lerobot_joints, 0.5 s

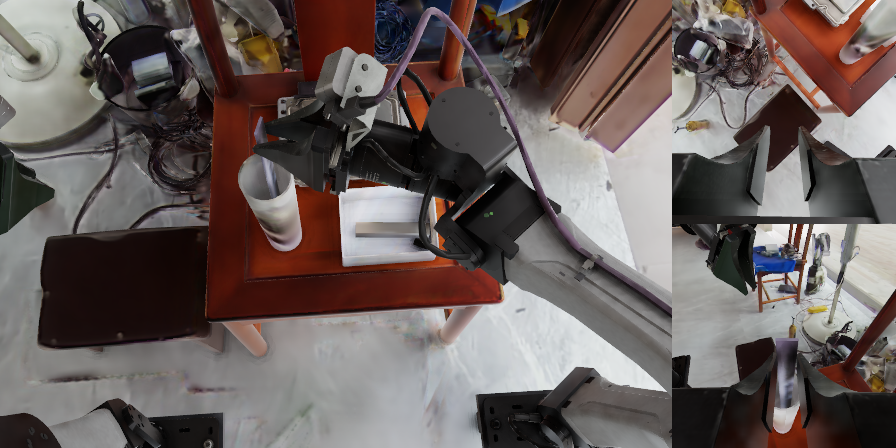R joints 38 79 58 25 -33 1, 290 64 746, 33 94 5, 95 -33 2, 20. L joints 31 83 89 -79 48 68, 288 331 687, 55 -54 -64, -70 -71 0, 30. Camera 13 3 1274, 32 0 -95, -7 -100 -2
{"right_j1.pos": 38.3, "right_j2.pos": 79.5, "right_j3.pos": 57.5, "right_j4.pos": 25.3, "right_j5.pos": -33.0, "right_j6.pos": 0.9, "right_grip.pos": 23, "left_j1.pos": 30.9, "left_j2.pos": 82.5, "left_j3.pos": 88.7, "left_j4.pos": -79.0, "left_j5.pos": 47.8, "left_j6.pos": 67.6, "left_grip.pos": 34}

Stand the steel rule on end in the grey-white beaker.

{"right_j1.pos": 39.1, "right_j2.pos": 82.4, "right_j3.pos": 49.7, "right_j4.pos": 34.9, "right_j5.pos": -31.7, "right_j6.pos": 0.8, "right_grip.pos": 0, "left_j1.pos": 30.9, "left_j2.pos": 82.5, "left_j3.pos": 88.7, "left_j4.pos": -79.0, "left_j5.pos": 47.8, "left_j6.pos": 67.6, "left_grip.pos": 35}
